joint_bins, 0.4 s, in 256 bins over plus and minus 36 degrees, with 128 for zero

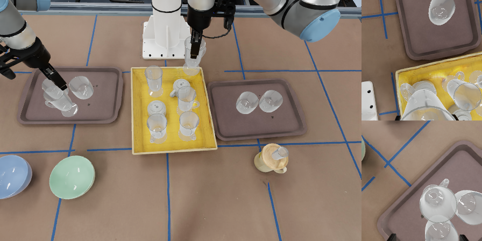R joints 50 -86 126 -96 121 97, 405 -393 201, 0 0 -100, -71 -70 0, 88. L joints -27 -134 -124 -56 -107 -152, 320 99 267, 0 0 -100, 99 -16 0, 73. Camera 852 -8 809, -42 7 -91, 5 100 5

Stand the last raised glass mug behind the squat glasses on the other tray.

128 128 128 128 128 128 255 125 131 129 125 126 131 96
